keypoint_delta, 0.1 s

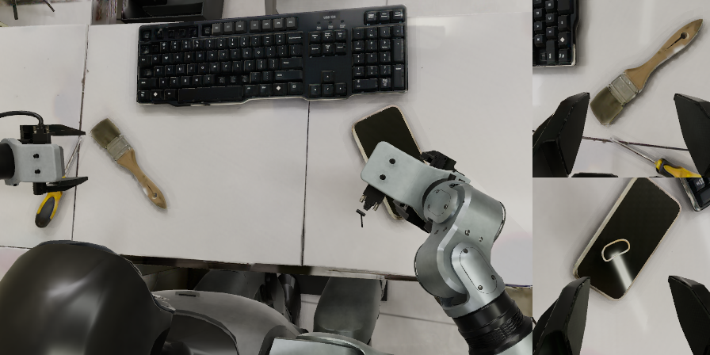R 22 729 49, -27 92 29, 54 -10 84, 54. L -461 738 91, 49 86 13, -4 17 -98, 62. Camera 848, -23 97 7, 97 23 0

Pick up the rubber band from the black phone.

R493509510511505482506505495 L506508512481505492501507481
